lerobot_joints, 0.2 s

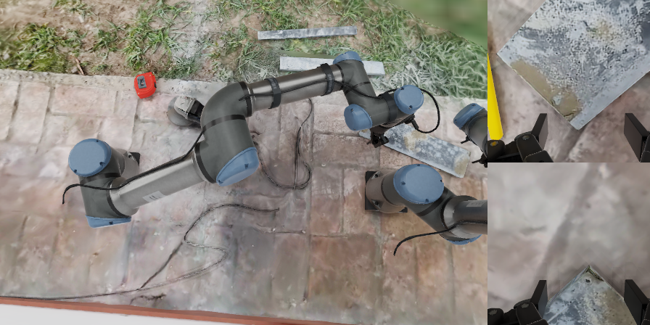R joints -127 -86 -146 -38 90 25, 165 -765 27, 0 0 -100, -89 -45 0, 72. L joints -158 -158 -29 -83 90 -6, 203 -392 27, 0 0 -100, -89 -46 0, 72. Camera -171 22 1122, 21 1 -98, 8 -100 1
{"right_j1.pos": -127.0, "right_j2.pos": -85.6, "right_j3.pos": -146.3, "right_j4.pos": -38.2, "right_j5.pos": 90.1, "right_j6.pos": 25.1, "right_grip.pos": 83, "left_j1.pos": -158.3, "left_j2.pos": -157.5, "left_j3.pos": -29.4, "left_j4.pos": -83.2, "left_j5.pos": 90.3, "left_j6.pos": -6.4, "left_grip.pos": 82}

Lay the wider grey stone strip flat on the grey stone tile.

{"right_j1.pos": -127.0, "right_j2.pos": -83.5, "right_j3.pos": -145.3, "right_j4.pos": -41.1, "right_j5.pos": 90.1, "right_j6.pos": 25.1, "right_grip.pos": 84, "left_j1.pos": -158.3, "left_j2.pos": -156.9, "left_j3.pos": -28.5, "left_j4.pos": -84.4, "left_j5.pos": 90.3, "left_j6.pos": -6.4, "left_grip.pos": 84}
